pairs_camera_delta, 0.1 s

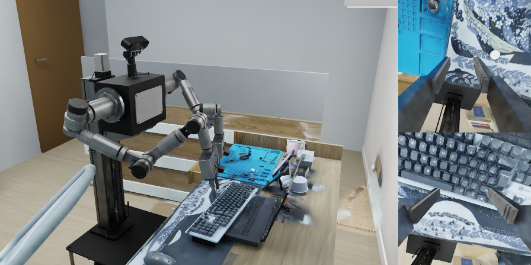R 69 236 1412, 21 93 30, -19 34 -92, 67. L 92 183 1695, 1 94 34, -14 34 -93, 32. Base. Camera 809, 0 -94 -34

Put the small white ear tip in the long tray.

R: position x=+0 y=+0 z=+0 rotation rx=-0.1 ry=-0.1 rz=+0.0 grip=+1 | L: position x=+0 y=+0 z=+0 rotation rx=+0.0 ry=-0.1 rz=+0.0 grip=-1 | base forward=+6 left=-8 turn_left=-1.1
